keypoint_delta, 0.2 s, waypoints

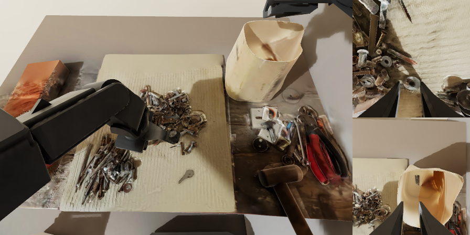R 194 242 344, -1 90 44, 100 0 3, 22. L -90 493 161, 0 100 2, -22 2 -97, 30. Camera 507, 1 91 42, 100 -1 0

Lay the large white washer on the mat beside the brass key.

R500500500495500500504500500 L502503497502499500500501490
